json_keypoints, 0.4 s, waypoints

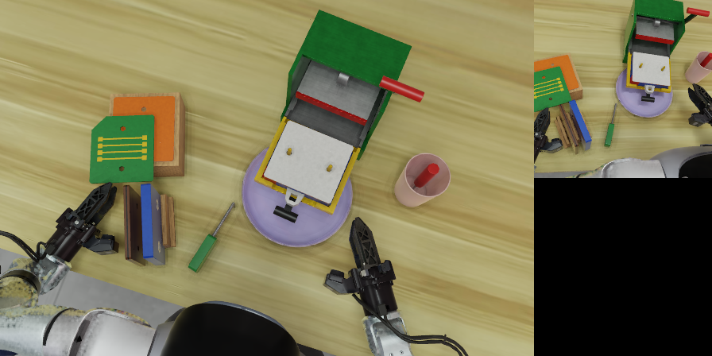R 258 -103 143, 86 52 0, 0 0 -100, 25. L 203 305 72, 95 -30 -2, 2 0 100, 25. Camera 73 -18 978, 25 8 -97, 31 -95 0
{"right": {"points": [155.6, -165.1, 143.0, 258.4, -103.0, 165.3, 258.3, -103.1, 120.2]}, "left": {"points": [88.8, 340.2, 73.7, 203.6, 304.4, 94.1, 203.0, 304.6, 49.6]}}

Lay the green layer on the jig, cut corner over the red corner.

{"right": {"points": [168.1, -133.5, 194.5, 262.9, -59.8, 216.7, 262.5, -59.6, 171.0]}, "left": {"points": [105.1, 339.7, 76.1, 220.6, 306.7, 97.4, 220.3, 306.5, 53.7]}}
